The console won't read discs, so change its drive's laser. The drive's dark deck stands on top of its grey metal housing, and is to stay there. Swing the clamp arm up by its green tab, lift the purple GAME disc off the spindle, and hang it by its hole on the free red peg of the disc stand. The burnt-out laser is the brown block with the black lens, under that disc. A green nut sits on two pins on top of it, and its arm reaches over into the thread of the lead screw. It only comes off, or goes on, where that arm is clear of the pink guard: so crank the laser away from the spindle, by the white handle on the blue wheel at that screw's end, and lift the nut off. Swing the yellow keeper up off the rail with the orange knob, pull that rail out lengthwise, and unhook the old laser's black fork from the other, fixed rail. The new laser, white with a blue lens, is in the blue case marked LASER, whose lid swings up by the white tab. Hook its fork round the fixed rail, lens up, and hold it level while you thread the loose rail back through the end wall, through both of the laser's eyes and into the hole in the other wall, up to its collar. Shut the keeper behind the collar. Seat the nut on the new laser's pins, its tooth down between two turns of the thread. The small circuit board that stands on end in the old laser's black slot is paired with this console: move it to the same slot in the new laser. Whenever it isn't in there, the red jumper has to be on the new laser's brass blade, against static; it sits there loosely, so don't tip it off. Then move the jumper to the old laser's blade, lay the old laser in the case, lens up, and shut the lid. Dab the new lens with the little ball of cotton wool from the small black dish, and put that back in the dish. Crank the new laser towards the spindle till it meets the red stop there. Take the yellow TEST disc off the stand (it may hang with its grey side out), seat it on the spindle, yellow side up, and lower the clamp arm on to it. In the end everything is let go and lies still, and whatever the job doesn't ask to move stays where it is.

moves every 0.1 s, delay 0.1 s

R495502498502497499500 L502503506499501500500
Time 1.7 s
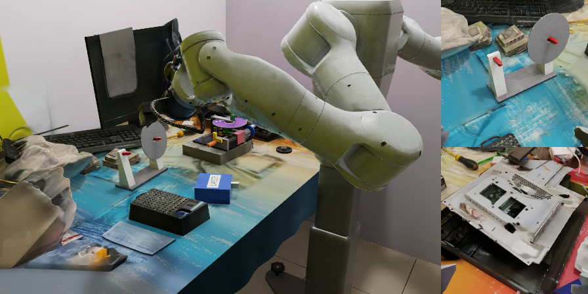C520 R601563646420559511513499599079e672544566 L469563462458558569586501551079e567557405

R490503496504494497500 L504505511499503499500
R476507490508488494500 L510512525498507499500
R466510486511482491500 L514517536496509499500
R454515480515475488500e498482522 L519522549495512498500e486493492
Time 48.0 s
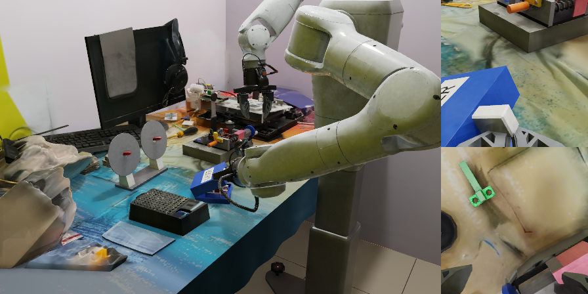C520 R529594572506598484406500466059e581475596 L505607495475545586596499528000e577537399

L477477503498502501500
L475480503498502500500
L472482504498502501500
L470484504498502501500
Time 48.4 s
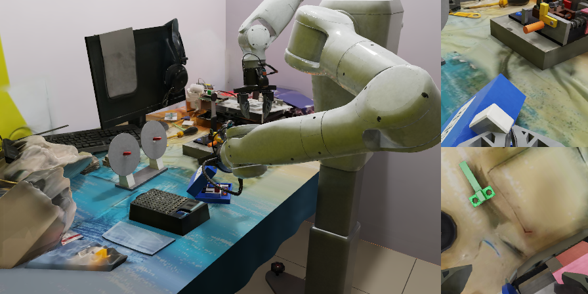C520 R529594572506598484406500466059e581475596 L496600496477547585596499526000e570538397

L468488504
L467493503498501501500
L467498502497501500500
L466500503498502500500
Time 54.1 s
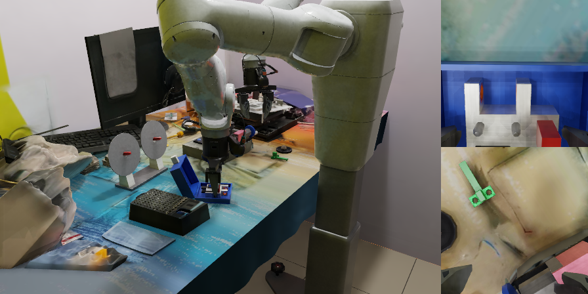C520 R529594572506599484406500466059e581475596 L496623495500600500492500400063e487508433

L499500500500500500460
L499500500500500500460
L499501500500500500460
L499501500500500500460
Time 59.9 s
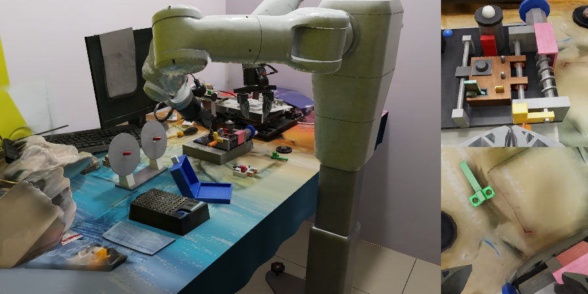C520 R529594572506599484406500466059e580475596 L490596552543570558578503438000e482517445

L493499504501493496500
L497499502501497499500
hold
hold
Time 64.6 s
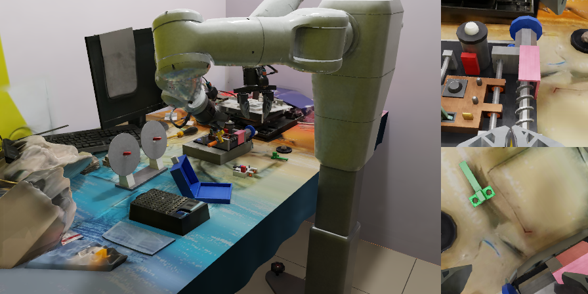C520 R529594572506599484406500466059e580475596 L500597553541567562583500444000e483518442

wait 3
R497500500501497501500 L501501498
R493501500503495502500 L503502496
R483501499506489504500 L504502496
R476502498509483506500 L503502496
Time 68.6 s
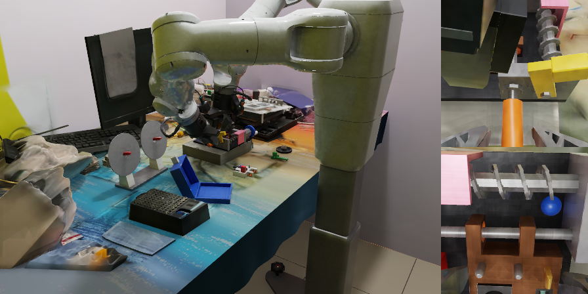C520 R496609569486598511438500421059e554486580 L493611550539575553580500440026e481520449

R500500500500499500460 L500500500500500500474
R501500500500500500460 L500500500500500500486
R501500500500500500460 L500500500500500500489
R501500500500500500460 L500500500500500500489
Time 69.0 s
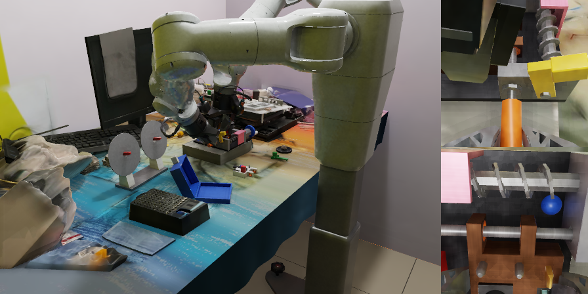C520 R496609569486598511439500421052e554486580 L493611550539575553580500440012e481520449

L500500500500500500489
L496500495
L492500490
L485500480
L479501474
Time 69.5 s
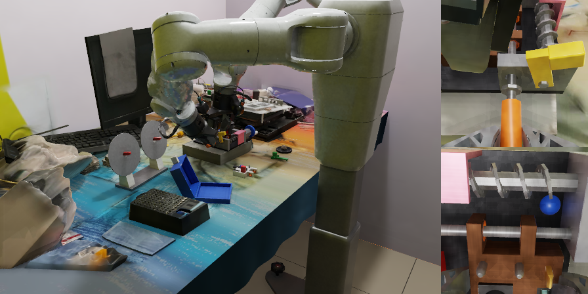C520 R495609569486598511439500421052e554486580 L491610548540575553580500440012e481520447

L477501470
L477501470
L477501471
L478501473
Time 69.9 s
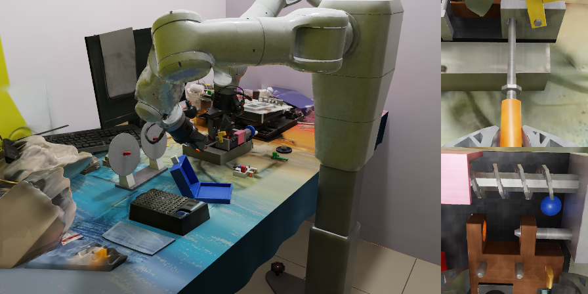C520 R496609569486598511439500421052e554486580 L483610537540575553580500440012e483519440

L484501480
L489501486
L494500493
L497500497
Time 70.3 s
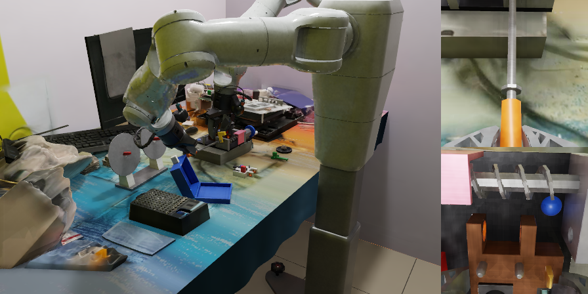C520 R496609569486598511439500421052e554486580 L477611529539575553580500440012e484519437

hold
hold
R500499500498500497490
R500498499497500495490
R499497499493500491490
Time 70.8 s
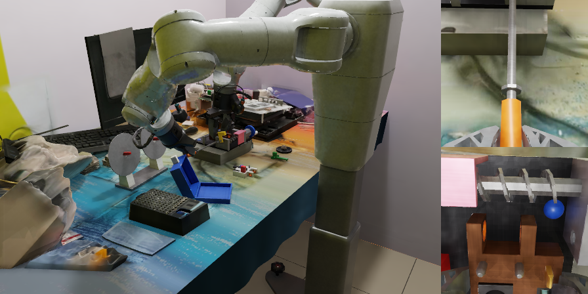C520 R497609570490599509439501421052e554487580 L477611529539575553580500440012e484519436

R499495497489500487490
R499494497488501487490
R498493496489501488490
R499495496493501492490
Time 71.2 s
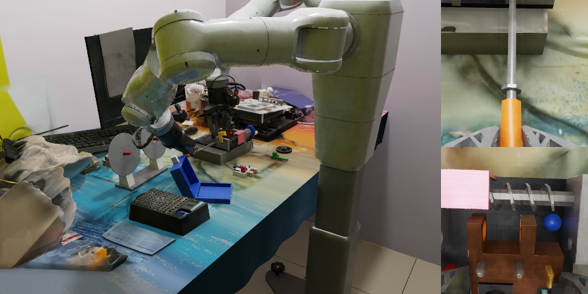C520 R499607569509600496439502420052e553491581 L477611529539575553580500440012e484518436

R498497496496500496490
R499493496500500501490
R497489498503500506490
R499481496506500510490
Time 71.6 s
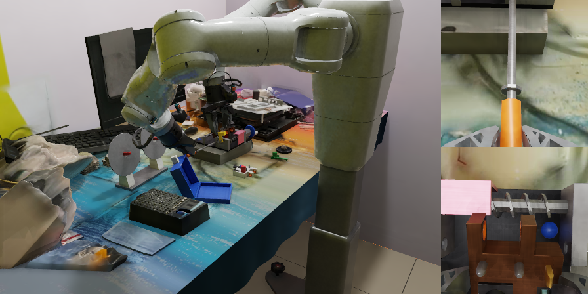C520 R499605568513599492439502421052e553491581 L477611529539575553580500440012e484518436

R502477496508502511490
R513482488508505510490
R522489483507509508490
R537498474505514506490
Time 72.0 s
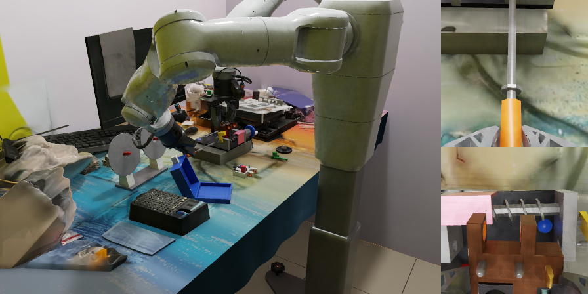C520 R503599566499600503433502426052e558481580 L477611529539575553580500440012e484518436

R543503470505517506490
R548507467505517505490
R546508468505517504490
R536515474503512503490
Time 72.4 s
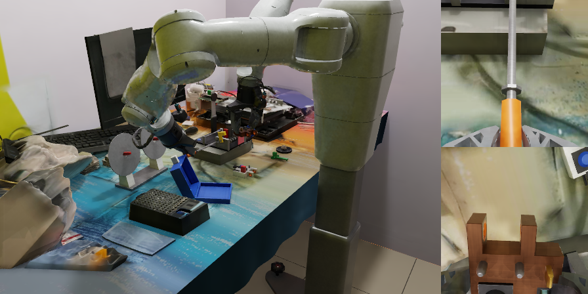C520 R520601555493599512416500446052e561475578 L477611529539575553580500440012e484518436

R526521479502508502490
R515531487501505501490
R507539491e477535502
R502539497e480536503
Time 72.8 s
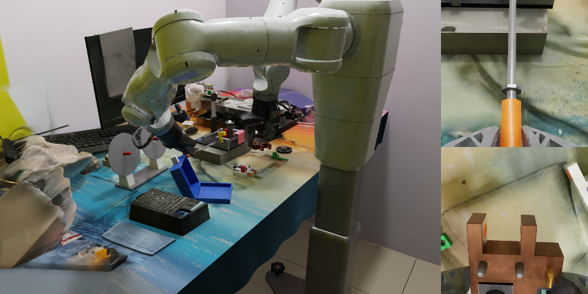C520 R529613549491598516410499456052e555482576 L477611529539575553580500440012e484518436

R502536497
R500525498
R500516498
R498507499
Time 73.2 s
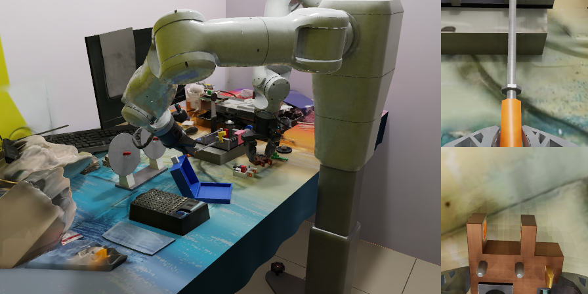C520 R530623549492598516410500456052e550492576 L477611529539575553580500440012e484518436

R498503499
R497500499
R497500499
R497500499
R497500499
R497500499
R497500499
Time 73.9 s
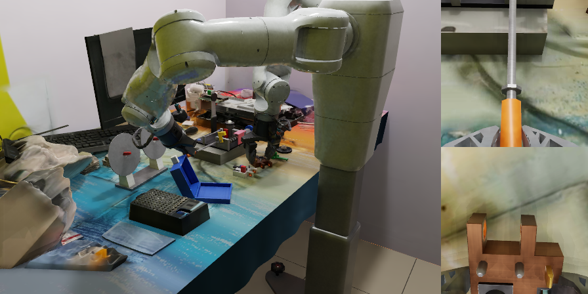C520 R530624549492598516410500456052e549493576 L477611529539575553580500440012e484518436

R498500499
hold
hold
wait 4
R500500500500500500514
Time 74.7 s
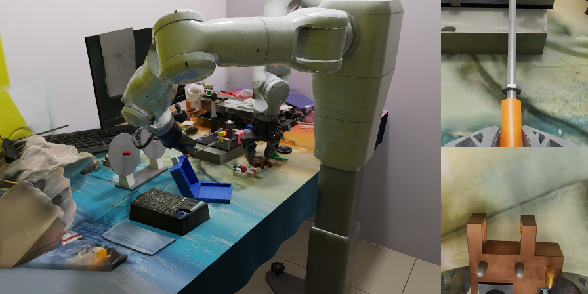C520 R529624549491598516410499456052e549493576 L477611529539575553580500440012e484518436

R500500500500500500513
R500500500500500500511
hold
hold
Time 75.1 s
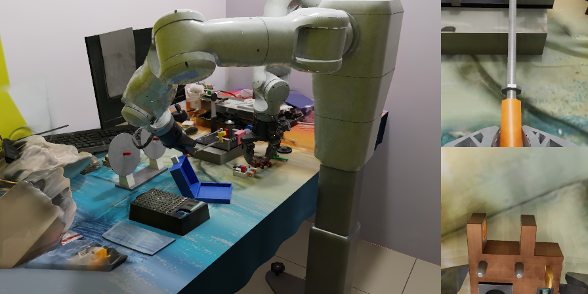C520 R529624548491598516410499456063e549493576 L477611529539575553580500440012e484518436

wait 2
R500494500
R500489500
R500477500
R500468500
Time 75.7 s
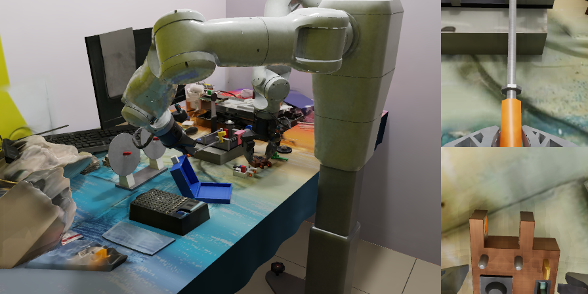C520 R530620548492598516410500456063e550490576 L477611529539575553580500440012e484518436

R495471496500496501500
R492479492500492501500
R488490484500485500500
R484497477500479500500
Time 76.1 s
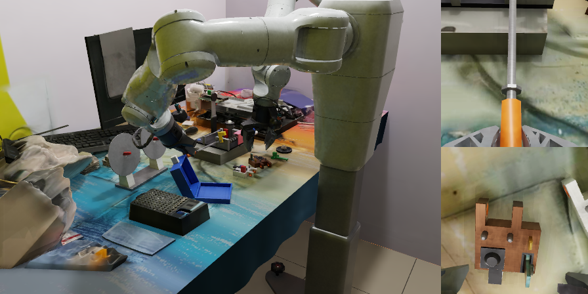C520 R527612544490598514416499446063e553483573 L477611529539575553580500440012e484518436

R481500472501475500500
R480501470501473500500
R482501474501477500500
R485501480501482500500e494506492
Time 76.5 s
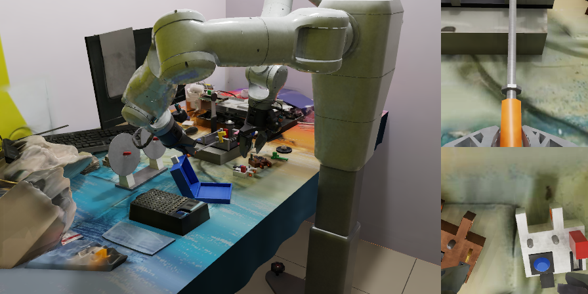C520 R521612534486598511437500422063e550482565 L477611529539575553580500440012e484518436

R490500487500488500500e496507501
R496501490499493499500
R498500496500497499500
hold
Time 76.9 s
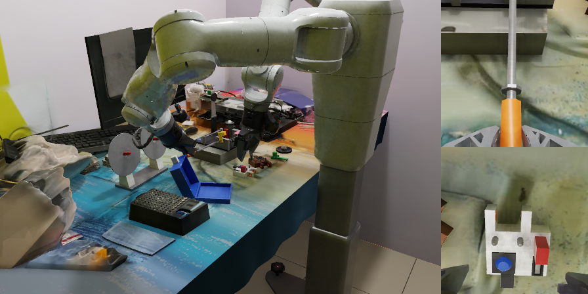C520 R517612529485598509451500413063e548484563 L477611529539575553580500440012e484518436

hold
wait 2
R500507501
R499513501
R498523503500499501500
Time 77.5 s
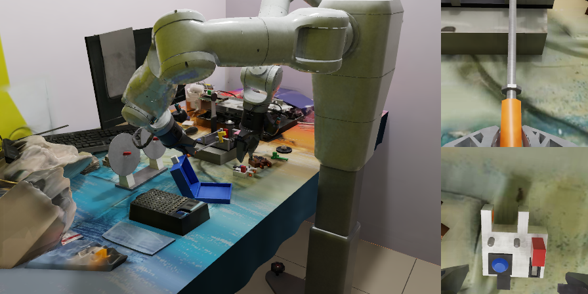C520 R517614529485599509451500413063e547487563 L477611529539575553580500440012e484518436

R496530503e489530509
R499525503e492528512
R501518501
R500508501
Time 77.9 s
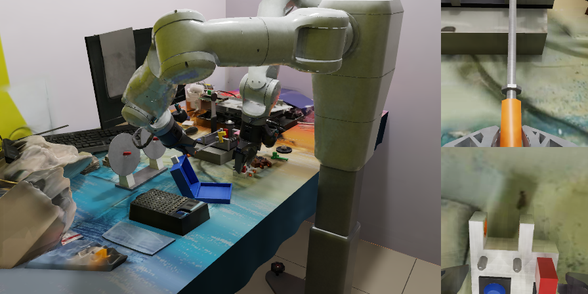C520 R516623529484598509452500412063e544494564 L477611529539575553580500440012e484518436

R499503501
hold
hold
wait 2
R500500501500500500460
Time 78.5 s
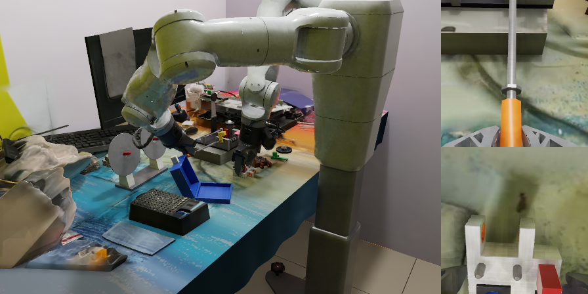C520 R516624530484598509452500412063e543495564 L477611529539575553580500440012e484518436

R500500501500500500460
R500500501500500500460
R500500501500500500460
R500500501500500500460
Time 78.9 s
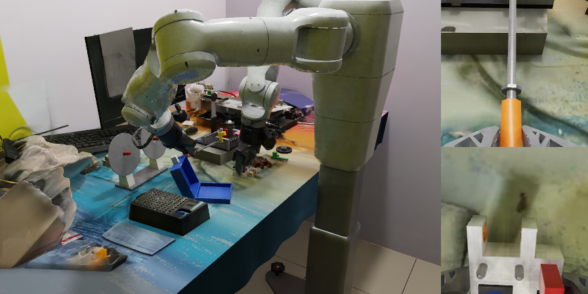C520 R516624530484598509452500412052e543495565 L477611529539575553580500440012e484518436

R500494501
R500489501
R499475500
R499465500e514479514
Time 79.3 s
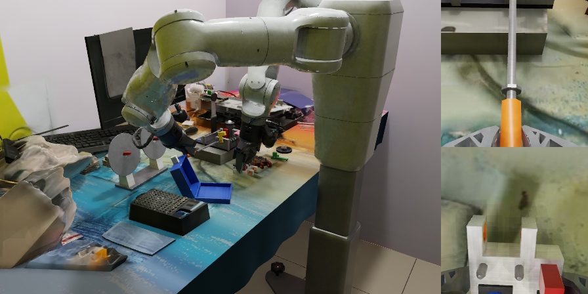C520 R516620530485599509452500412052e546492566 L477611529539575553580500440012e484518436

R498460505499501500490e519475519
R500461509
R501465522499502499490
R504470532498503498490
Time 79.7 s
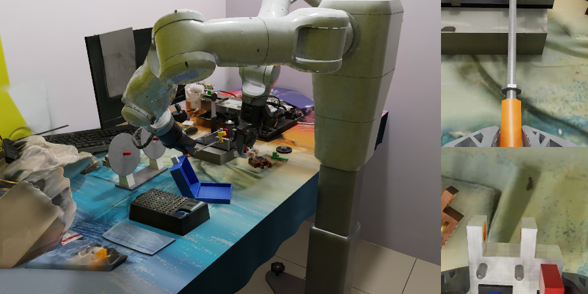C520 R517606533487599507451500413052e553483574 L477611529539575553580500440012e484518436

R503474542498504497490
R503476547498504497490
R493481546497505497490
R484485543497505496490
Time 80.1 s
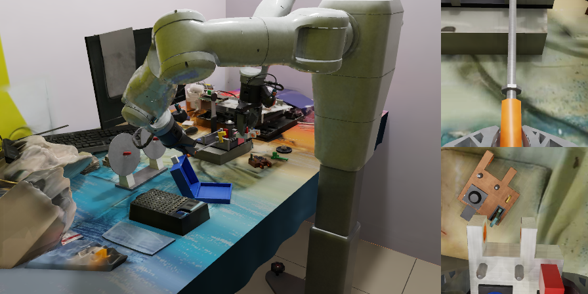C520 R518598548492600504448500415052e562477582 L477611529539575553580500440012e484518436

R471491538498505497490
R464495534498505497490
R465501528497505496490
R468503525497504496490
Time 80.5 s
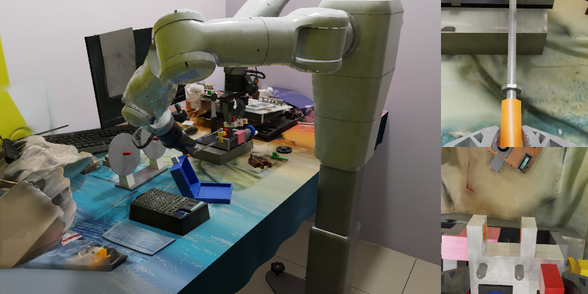C520 R507595562499600501443500418052e564480586 L477611529539575553580500440012e484518436

R478510515496502495490
R486515508495502494490
R494516503496501494490
R496513502497500495490
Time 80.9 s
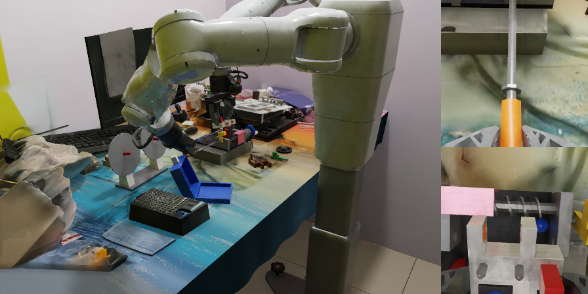C520 R499598567506600495441500420052e558487586 L477611529539575553580500440012e484518436

R499507499498500497490
R499503500
hold
hold
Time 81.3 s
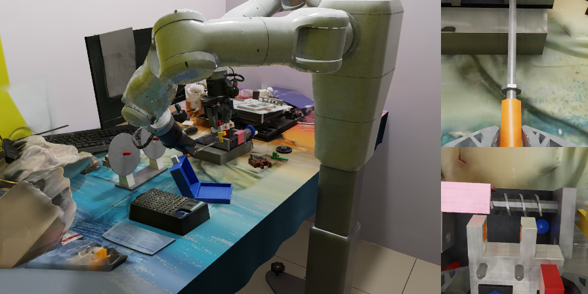C520 R499601567510599493440500420052e556491586 L477611529539575553580500440012e484518436

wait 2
R500505500498500498490
R499510500496501497490
R499512500498501498490
R500512500
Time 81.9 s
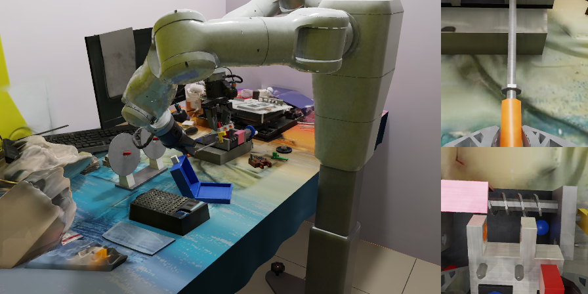C520 R498604567512599490440499420052e555494586 L477611529539575553580500440012e484518436

R498509501502500502490
R496506504503500504490
R496505503506500508490
R495505503509500512490e504484495
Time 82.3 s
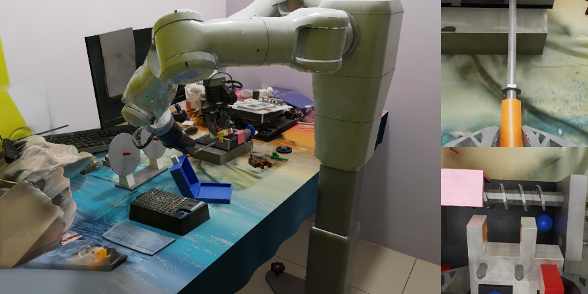C520 R496607569506600495440499420052e554494586 L477611529539575553580500440012e484518436

R498503501510499513490e504481494
R500503501511499513490
R501502499508499510490
R502501498505499506490
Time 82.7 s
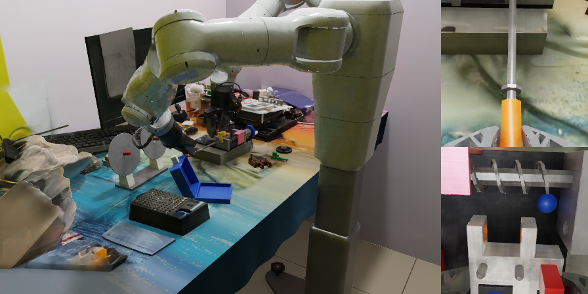C520 R495609569489599507440499420052e555490584 L477611529539575553580500440012e484518436

R500499499503500503490
R500499500
hold
hold
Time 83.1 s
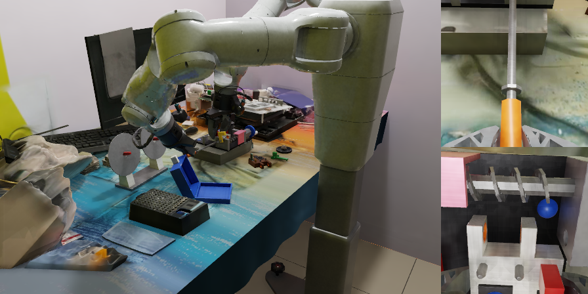C520 R496609569485598511440500420052e556488583 L477611529539575553580500440012e484518436

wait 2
L501500500
L501500501
L502500502
L502500502
L502500503
L502500503
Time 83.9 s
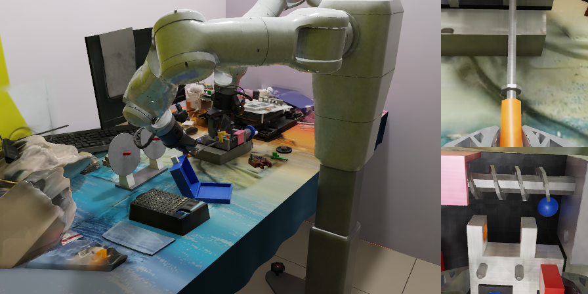C520 R495609569485598511440500420052e556488583 L477611529539575553580500440012e484518436

L502500503
L502500503
L502500503
L502500503
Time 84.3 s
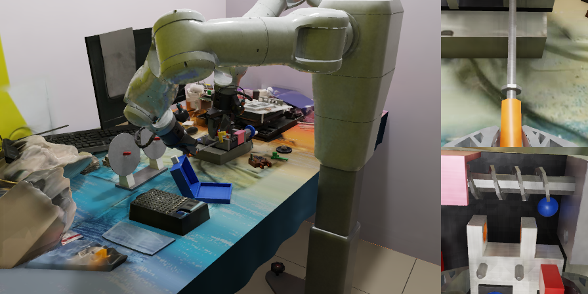C520 R495609569485598511440500420052e556488583 L478611530539575553580500440012e484518437

L503500503
L503500504
L503500504
L503500503
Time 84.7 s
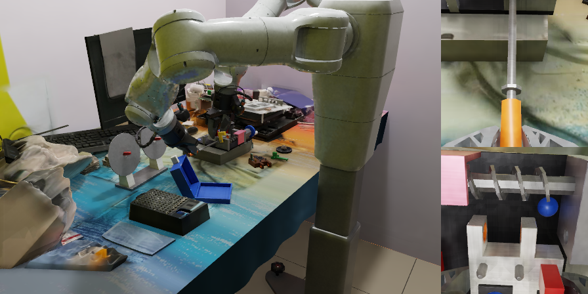C520 R495609569485598511440500420052e556488583 L478611531539575553580500440012e484518437

L503500503
L502500503
L502500503
L502500503
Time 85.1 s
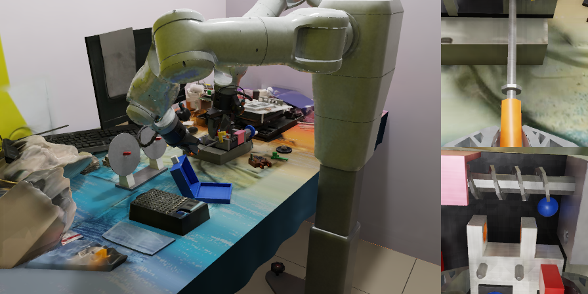C520 R495609569485598511440500420052e556488583 L479611532539575553580500440012e484518437

L503500503
L503500503
L503500504
L503500504
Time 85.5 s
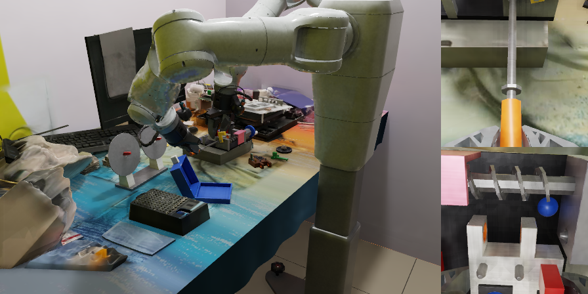C520 R495609569485598511440500420052e556488583 L480611533539575553580500440012e484518438

L503500503
L503500503
L503500503
L503500503
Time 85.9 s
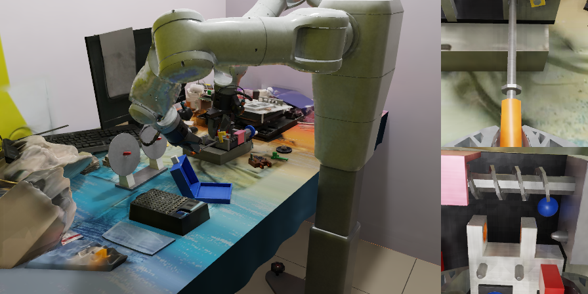C520 R495609569485598511440500420052e556488583 L480611534539575553580500440012e484518438

L502500503
L503500504
L503500504
L503500503
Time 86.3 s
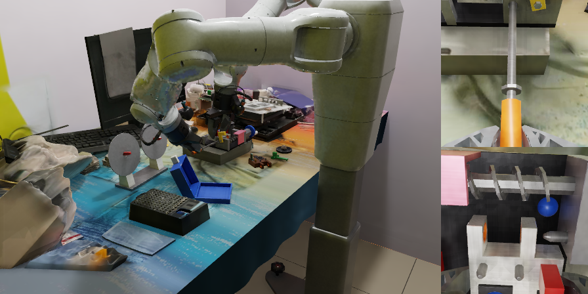C520 R495609569485598511440500420052e556488583 L481611535539575553580500440012e483518439

L503500503
L502500503
L503500503
L502501503
